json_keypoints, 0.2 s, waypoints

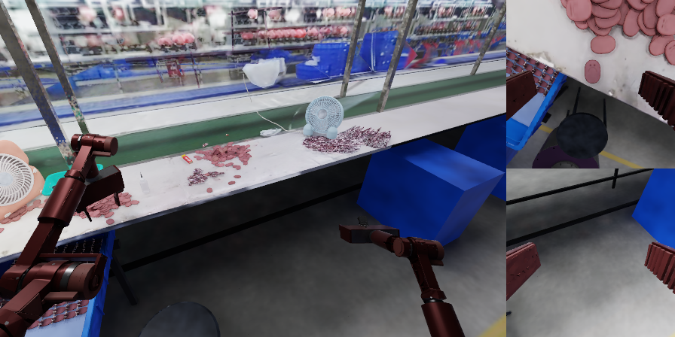R 698 -386 -28, 79 1 -62, 1 -100 0, 92. L 689 540 70, 11 16 -98, 78 -62 -1, 92. Base. Camera 54 0 680, 83 0 -56, 0 -100 0
{"right": {"points": [603.9, -387.3, 46.5, 697.6, -330.2, -27.6, 698.9, -442.2, -27.6]}, "left": {"points": [675.8, 520.3, 188.0, 733.3, 505.3, 69.7, 645.5, 574.8, 71.2]}, "base": [0.0, 0.0, 0.000]}

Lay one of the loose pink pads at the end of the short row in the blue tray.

{"right": {"points": [603.8, -387.2, 46.5, 697.6, -330.2, -27.5, 698.8, -442.2, -27.6]}, "left": {"points": [685.7, 533.8, 160.9, 737.3, 510.4, 41.2, 649.0, 579.3, 42.0]}, "base": [-0.1, 0.0, 0.000]}
